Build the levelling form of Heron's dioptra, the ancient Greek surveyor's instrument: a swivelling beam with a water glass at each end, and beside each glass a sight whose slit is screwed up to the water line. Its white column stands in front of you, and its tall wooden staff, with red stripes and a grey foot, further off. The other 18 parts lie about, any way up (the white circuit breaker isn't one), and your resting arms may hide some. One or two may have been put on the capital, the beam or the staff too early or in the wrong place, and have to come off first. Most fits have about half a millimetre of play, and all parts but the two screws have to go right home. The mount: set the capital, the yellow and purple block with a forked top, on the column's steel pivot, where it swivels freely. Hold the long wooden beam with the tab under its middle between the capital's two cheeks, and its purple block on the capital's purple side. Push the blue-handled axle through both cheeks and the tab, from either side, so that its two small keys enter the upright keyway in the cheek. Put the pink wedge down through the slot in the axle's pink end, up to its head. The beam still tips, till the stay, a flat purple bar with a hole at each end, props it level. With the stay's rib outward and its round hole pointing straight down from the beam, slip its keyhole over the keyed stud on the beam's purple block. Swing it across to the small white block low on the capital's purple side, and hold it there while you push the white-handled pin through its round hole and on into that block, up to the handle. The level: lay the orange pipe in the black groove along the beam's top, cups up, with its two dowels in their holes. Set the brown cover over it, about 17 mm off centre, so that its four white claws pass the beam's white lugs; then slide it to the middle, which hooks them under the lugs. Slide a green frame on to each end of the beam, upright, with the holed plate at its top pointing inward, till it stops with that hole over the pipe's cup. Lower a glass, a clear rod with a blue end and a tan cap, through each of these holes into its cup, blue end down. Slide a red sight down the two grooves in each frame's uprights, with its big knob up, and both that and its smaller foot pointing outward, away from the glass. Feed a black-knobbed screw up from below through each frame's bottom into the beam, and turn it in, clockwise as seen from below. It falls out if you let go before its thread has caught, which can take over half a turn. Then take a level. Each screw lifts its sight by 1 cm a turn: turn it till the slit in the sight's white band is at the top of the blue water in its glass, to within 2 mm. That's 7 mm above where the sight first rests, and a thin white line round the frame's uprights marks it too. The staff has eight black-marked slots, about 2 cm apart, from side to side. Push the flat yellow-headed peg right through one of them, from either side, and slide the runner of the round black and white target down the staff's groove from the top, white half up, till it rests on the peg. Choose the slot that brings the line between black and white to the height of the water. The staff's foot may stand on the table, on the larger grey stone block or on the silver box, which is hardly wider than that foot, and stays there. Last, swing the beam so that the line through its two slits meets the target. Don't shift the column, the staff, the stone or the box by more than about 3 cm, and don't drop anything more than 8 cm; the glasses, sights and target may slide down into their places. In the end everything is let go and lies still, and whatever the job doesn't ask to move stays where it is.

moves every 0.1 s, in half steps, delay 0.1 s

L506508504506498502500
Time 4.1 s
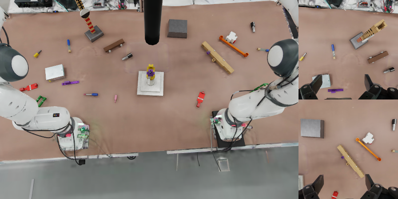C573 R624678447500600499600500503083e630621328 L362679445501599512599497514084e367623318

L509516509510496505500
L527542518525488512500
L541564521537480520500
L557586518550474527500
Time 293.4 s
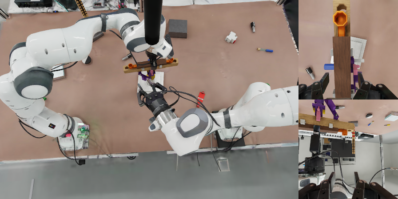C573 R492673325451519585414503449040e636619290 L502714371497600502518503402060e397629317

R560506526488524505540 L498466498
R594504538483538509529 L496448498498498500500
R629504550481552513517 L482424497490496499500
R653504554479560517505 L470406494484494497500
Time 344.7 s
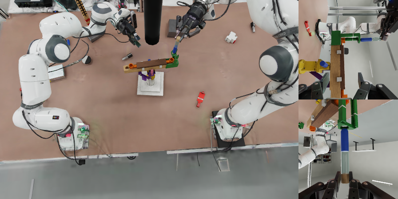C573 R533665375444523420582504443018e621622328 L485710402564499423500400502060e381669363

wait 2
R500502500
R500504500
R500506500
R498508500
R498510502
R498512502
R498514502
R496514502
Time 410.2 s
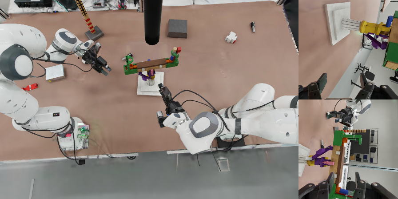C573 R513694328458525587485403520044e649625275 L434743370574546450553415500069e369626323

L385588599505484550500
L383584601505484548500
L381576601507482549500
L377572602509482547500
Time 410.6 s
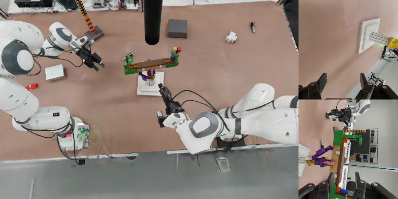C573 R513694328458525587485403520044e649625275 L416756384562565457573432502069e367628327

L375566602509480547500
L373560602511480545500
L371556602513480545500
L371550602513480545500
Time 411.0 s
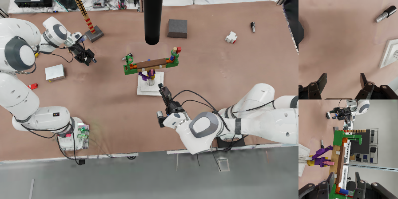C573 R513694328458525587485403520044e649625275 L396765398549581466587450506069e365631332

L371544602515480543500
L371540604515480543500
L369536604517480541500
L369532606519480541500
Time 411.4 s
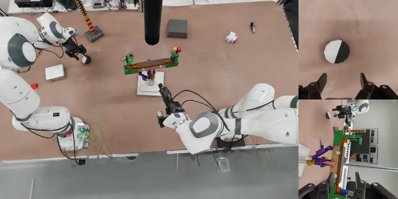C573 R513694328458525587485403520044e649625275 L372772414530593478595472513069e363634337

L367526606521480541500
L367520606524480540500
L377514598522482537500
L388510591520484533500
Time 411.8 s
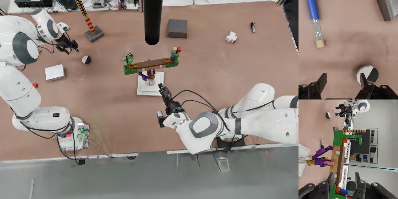C573 R513694328458525587485403520044e649625275 L353774427514598489597488519069e363637340

L417506573516488525500
L442506556513490519500
L470506536509494513500
L484504523505496508500
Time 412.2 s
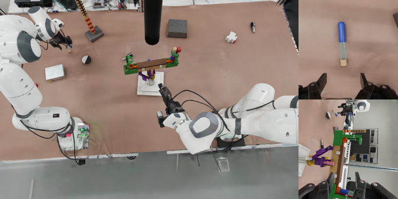C573 R513694328458525587485403520044e649625275 L340775436503600497597498524069e362640343

L495504516504496506500
L497502514504496504500
L497502512504496504500
L495502512
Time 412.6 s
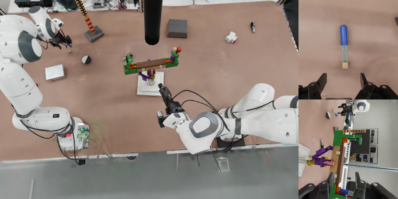C573 R513694328458525587485403520044e649625275 L340775437502600498597499524069e362641344

L497502508
L498502506
hold
hold
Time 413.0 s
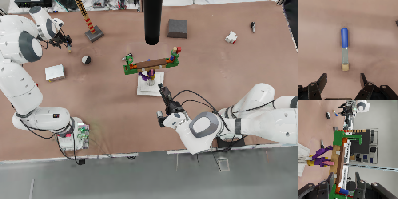C573 R513694328458525587485403520044e649625275 L339775438500600499597500526069e363641344

hold
hold
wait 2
L500504498500500500490
L502510498500500500490
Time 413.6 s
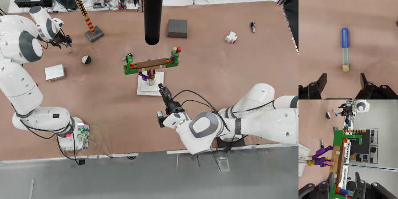C573 R513694328458525587485403520044e649625275 L339775439500600500597500526069e363641345

L502522498500500500490
L502532498
L502540498
L504544500
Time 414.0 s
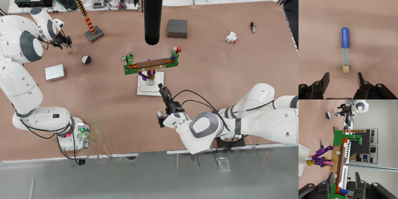C573 R513694328458525587485403520044e649625275 L339778438500600499597501526058e363642346

L506542500
L506540502
L508534503
L508530505
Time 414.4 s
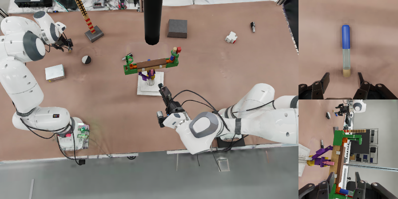C573 R513694328458525587485403520044e649625275 L338785438498600499597502525058e363645349

L510524505
L510520505
L512514505
L512510503
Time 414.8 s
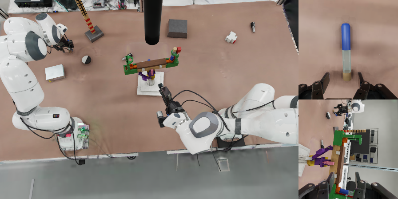C573 R513694328458525587485403520044e649625275 L338788438498600499597502525058e363647350

L510506503
L510502503
L510500503
L510500503502498494500
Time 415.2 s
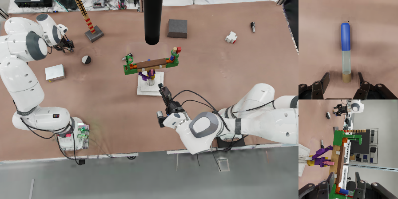C573 R513694328458525587485403520044e649625275 L338789438498600499597502525058e362648351

L510500503
L510500501
L508500501
hold
hold
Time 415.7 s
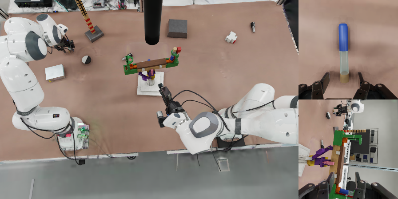C573 R513694328458525587485403520044e649625275 L339789438499600500597501526058e362648351

hold
hold
L500500498500502500460
L500500498500502500460
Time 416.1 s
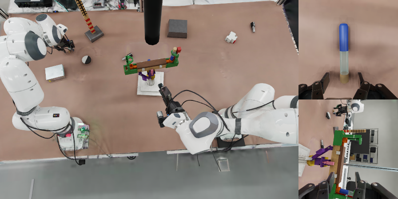C573 R513694328458525587485403520044e649625275 L339789439500600500596500527058e362648351

L500500498500502500460
L500500498500502500460
L500500498500500500474
L500500498500500500482
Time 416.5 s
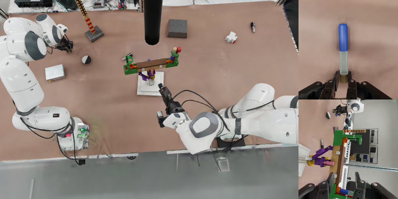C573 R513694328458525587485403520044e649625275 L339789439500600500597500526018e362648351

L500500498500500502482
L500500498500500502482
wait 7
L498500496
L496500496
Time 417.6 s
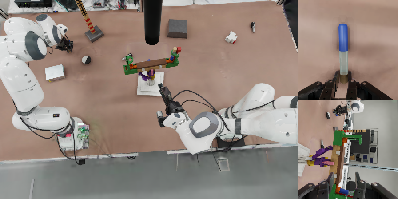C573 R513694328458525587485403520044e649625275 L340789439500600500597500526018e362648351

L496500496
L496500496
L496500496
L496500496
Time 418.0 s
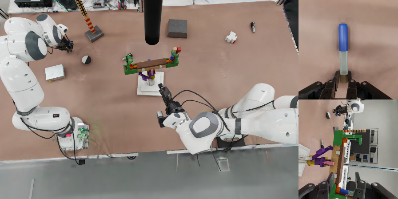C573 R513694328458524587485403520044e649625275 L340789439500600500597500526018e362648351

L498500496
L498500496
L498500496
L498500496
L498492496
L498486496
L500462494498498498490
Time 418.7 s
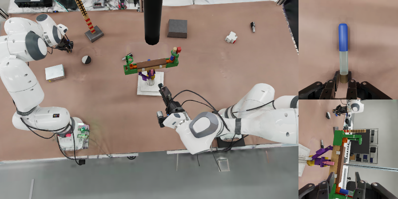C573 R513694328458525587485403520044e649625275 L339789438500600500596500526018e362648350

L506438494
L517402485494494494490
L526374476493490490490
L541352461487484485490
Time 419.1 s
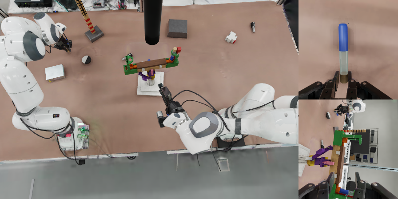C573 R513694328458525587485403520044e649625275 L339783437501600499596500529018e362644347

L551342449485480481490
L572342442481476477490
L586346441482474473490
L608354445480474469490
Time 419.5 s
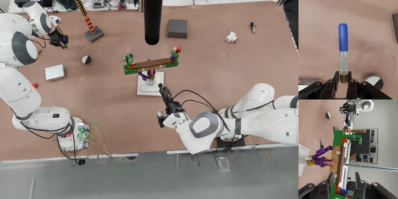C573 R513694328458525587485403520044e649625275 L345762429509599490592496539018e363634337

L619362450480474467490
L631368454478476467490
L639372461478478469490
L643372465476482468490
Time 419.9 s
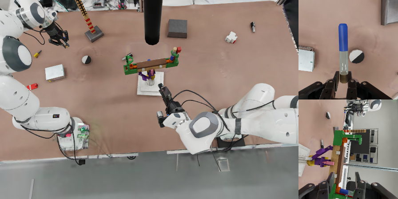C573 R513694328458524587485403520044e649625275 L360744419523595479585491552018e364628327

L644370469476484468490
L644370473476486468490
L644370473476488468490
L646372471474490468490
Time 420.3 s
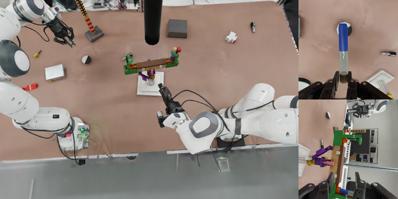C573 R513694328458524587485403520044e649625275 L379728410537587468578489562018e366625321

L646372471474492470490
L646372469474496470490
L646370467474498470490
L645370465472500472490
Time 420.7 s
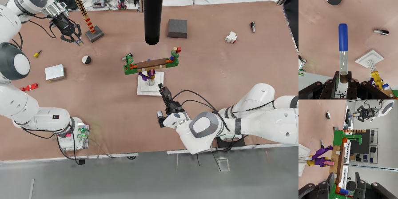C573 R513694328458524587485403520044e649625275 L401711401550574456573492568018e368624319

L643370463472502472490
L643370461470504472490
L641370459470506472490
L639370455470510472490
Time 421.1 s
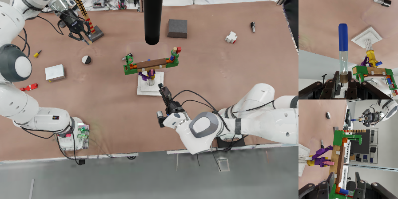C573 R513694328458524587485403520044e649625275 L419697394556562445572496569018e370624319

L637370455470514472490
L635372453468518472490
L633372452466520474490
L631376452462526473490
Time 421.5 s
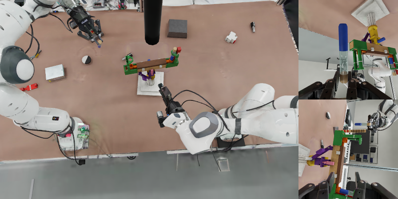C573 R513694328458524587485403520044e649625275 L438681383557546433576502565018e373624319

L629378452462530473490
L627386452460538471490
L625392452458544471490
L617416461460550473490
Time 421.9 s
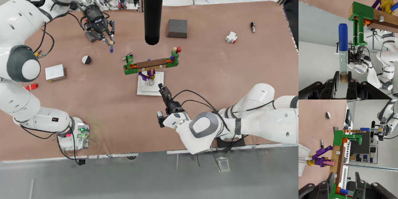C573 R513694328458524587485403520044e649625275 L459666369548524415586509551018e379628326

L606436471462552473490
L583464489469544476490
L562482506473536476490
L533486520481524479490
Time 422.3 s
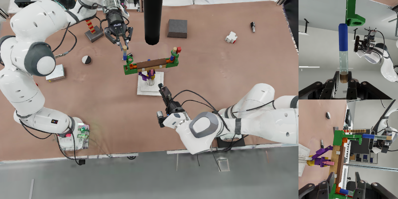C573 R513694328458524587485403520044e649625275 L473663361530508405594512531018e386636336

L514482527489514479490
L510478531495504480490
L510474529499500480490
L510470525501498480490
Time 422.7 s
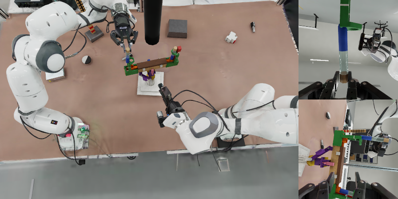C573 R513694328458524587485403520044e649625275 L475665361521501402597513521018e390643343

L511468523501498480490
L511470523501498482490
L511470523501498482490
L511472523501498482490
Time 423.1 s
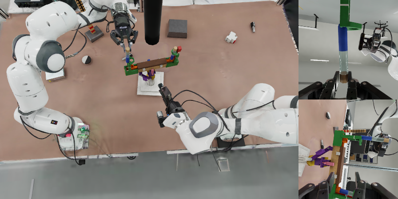C573 R513694328458524587485403520044e649625275 L474665361521501402597513521018e390643343

L513474521499498482490
L513480517501496486490
L511488513501496490490
L505492508501498492490
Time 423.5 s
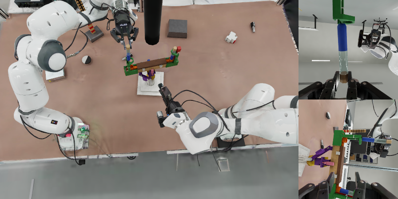C573 R513694328458524587485403520044e649625275 L476662363522500402597507521018e390645345

L498494504
L496496502
L494498500
L494498498
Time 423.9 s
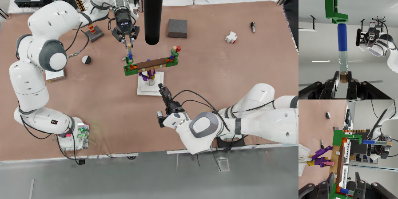C573 R513694328458524587485403520044e649625275 L477662364522500403597504522018e391646345

L494498498
L496498496
L496500496
L496500496
L496500496
L496500496
L499500492500496502490
L501500486502490502490
L501500486502490502490
